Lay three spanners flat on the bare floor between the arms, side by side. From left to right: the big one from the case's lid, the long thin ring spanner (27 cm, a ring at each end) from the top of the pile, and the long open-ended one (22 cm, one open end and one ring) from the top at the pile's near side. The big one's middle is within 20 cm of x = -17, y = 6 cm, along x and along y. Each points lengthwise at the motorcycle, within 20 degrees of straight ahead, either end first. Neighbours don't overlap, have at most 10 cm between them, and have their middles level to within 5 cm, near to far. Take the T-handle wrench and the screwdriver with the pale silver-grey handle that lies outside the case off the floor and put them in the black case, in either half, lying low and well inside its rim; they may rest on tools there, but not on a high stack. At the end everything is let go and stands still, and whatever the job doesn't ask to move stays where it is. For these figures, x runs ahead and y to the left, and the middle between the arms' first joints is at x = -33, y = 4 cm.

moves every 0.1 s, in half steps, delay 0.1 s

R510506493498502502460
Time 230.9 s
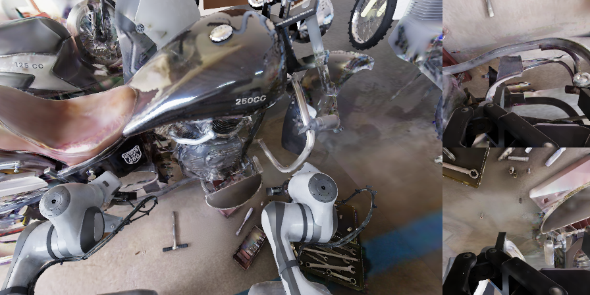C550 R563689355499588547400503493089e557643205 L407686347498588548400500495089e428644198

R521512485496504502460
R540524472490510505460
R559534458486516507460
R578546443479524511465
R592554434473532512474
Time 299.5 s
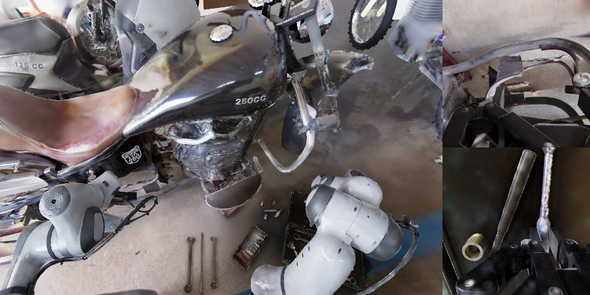C550 R643776370498600499551502586019e585634303 L407686347498588548400500495089e428644198

R501500512
R499500508
R500500504
R500500504
hold
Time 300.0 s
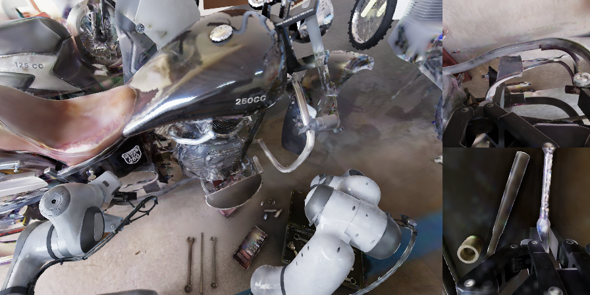C550 R643776371499600500552501585019e585634304 L407686347497588548400500495089e428644198

R500500504500502498526
R500500504500502498526
R500498504500500498526
R500498500498500500516
R500486496498500500506
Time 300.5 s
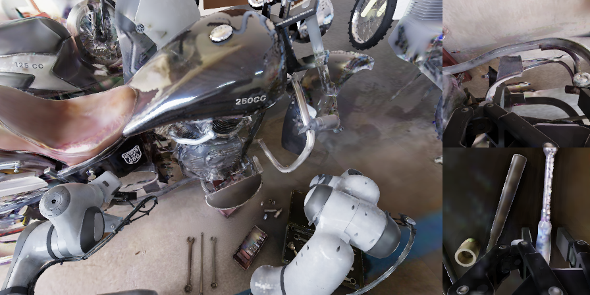C550 R643776372500600500552500585041e585634305 L407686347497588548400500495089e428644198

R500474496
R501454492
R497434490
R494410476
R490390463
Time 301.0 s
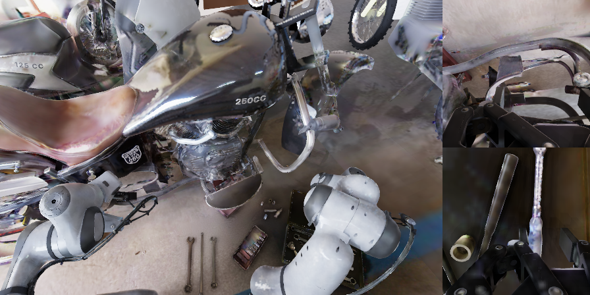C550 R644773373501600501552499585044e584633304 L407686347497588548400500495089e428644198

R490386443
R489390427
R486406413
R484420405496496502500
R484434407496494502500
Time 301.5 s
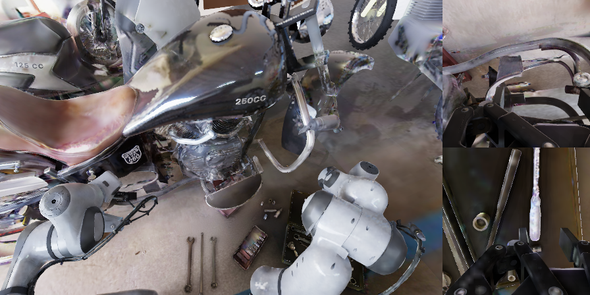C550 R646756368501600502555498584044e578626295 L407686347497588548400500495089e428644198

R484442409496492502500
R483448417494492502500
R485454423494492502500
R484460433494492502500
R486464439496492502500
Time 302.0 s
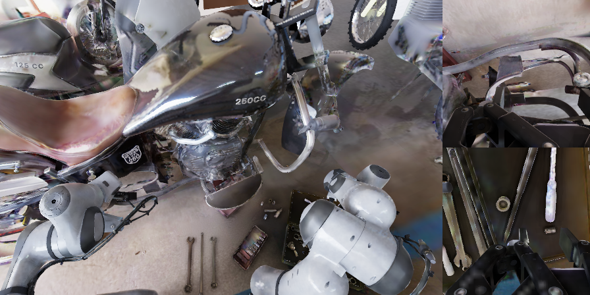C550 R646748359500600502555498583044e573622286 L407686347497588548400500495089e428644198

R485474449496492502500
R487480457496492502500
R486484463494492502500
R486486467494492502500
R488488469494492502500
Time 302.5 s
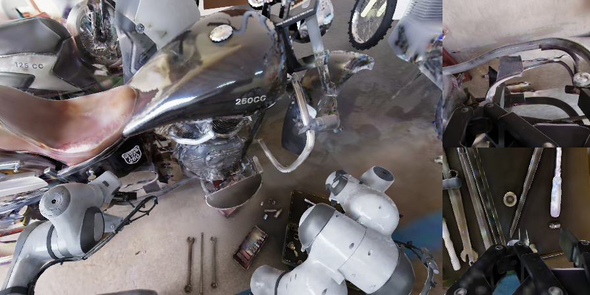C550 R646746355500600502555498583044e572621283 L407686347497588548400500495089e428644198

R488486469494492502500
R488486469494492502500
R488486469494492502500
R490486469496492500500
R490486469496492500500
R490488473496494500500
R491490477
R491490479
R493492480
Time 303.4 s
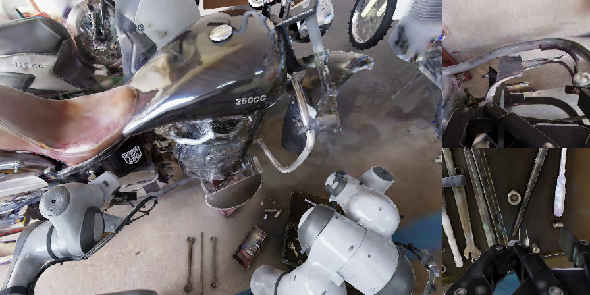C550 R645745354500600501554499584044e571620282 L407686347497588548400500495089e428644198

R493492480
R493492482
R493492482
R493492482
R493492482
R493492482
R493492484
R495492488
R496496494
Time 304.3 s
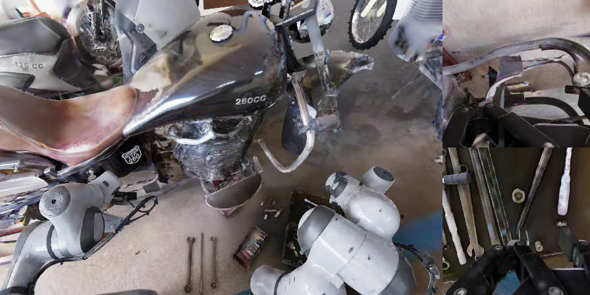C550 R645745352500600500553500585044e570620281 L407686347497588548400500495089e428644198

R496498498
hold
hold
hold
hold
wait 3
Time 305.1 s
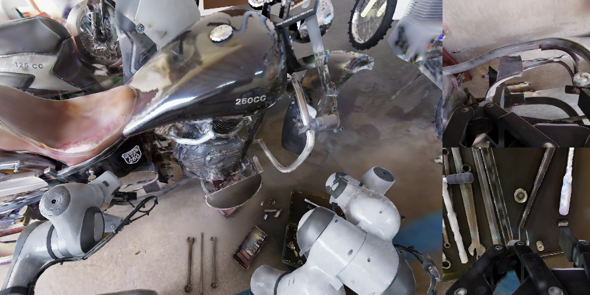C550 R644744352500600500552500585044e570620280 L407686347497588548400500495089e428644198

hold
hold
hold
hold
hold
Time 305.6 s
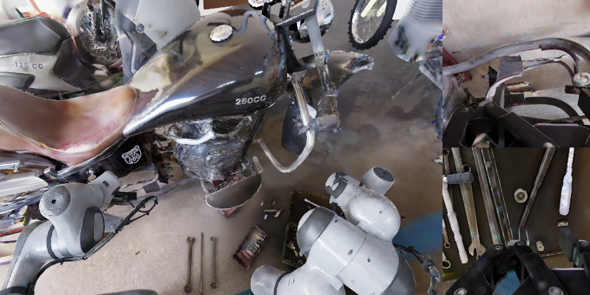C550 R644744352500600499552500585044e570620280 L407686347497588548400500495089e428644198

hold
hold
hold
hold
hold
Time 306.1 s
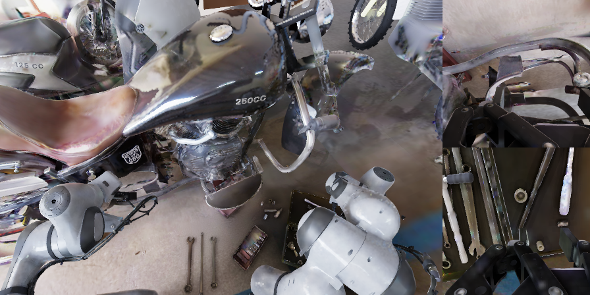C550 R644744352500600499552500585044e570620280 L407686347497588548400500495089e428644198

done
